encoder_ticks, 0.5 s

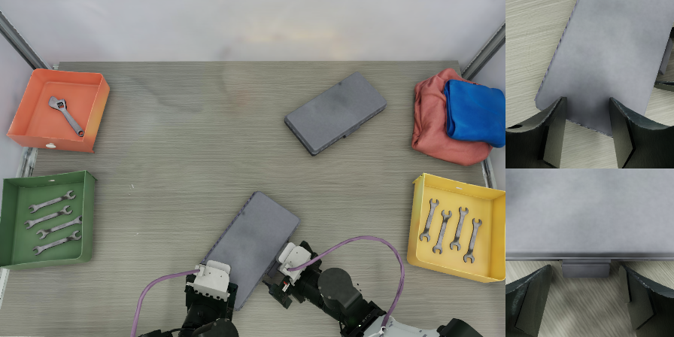R joints 41 95 14 55 -12 -7, 233 -58 18, 51 73 -45, 82 -57 0, 72. L joints -70 80 27 6 -44 -37, 199 66 57, 81 -22 -54, -25 -97 3, 45. Camera 135 -7 863, 37 1 -93, 1 -100 0
2516,3132,2205,2669,1908,1974,72,1251,2956,2354,2119,1553,1626,45

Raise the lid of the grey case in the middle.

2523,3129,2229,2598,1920,1975,33,1252,2961,2349,2102,1578,1618,44
